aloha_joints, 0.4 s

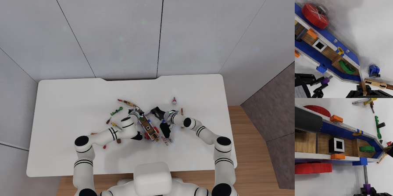R joints 50 105 32 41 -55 16 -141, 461 -25 26, 45 55 -70, 62 38 69, 12. L joints -58 -105 -41 -69 -31 58 -60, 458 68 67, 49 -11 -86, 22 97 1, 12. Camera 68 22 1350, 34 -1 -94, -3 -100 0
[-1.008, -1.839, -0.718, -1.202, -0.536, 1.006, -1.053, 0.19, 0.864, 1.831, 0.561, 0.712, -0.966, 0.273, -2.466, 0.19]

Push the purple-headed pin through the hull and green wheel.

[-1.007, -1.839, -0.717, -1.202, -0.537, 1.007, -1.053, 0.00, 0.882, 1.824, 0.499, 0.755, -0.980, 0.225, -2.397, 0.00]
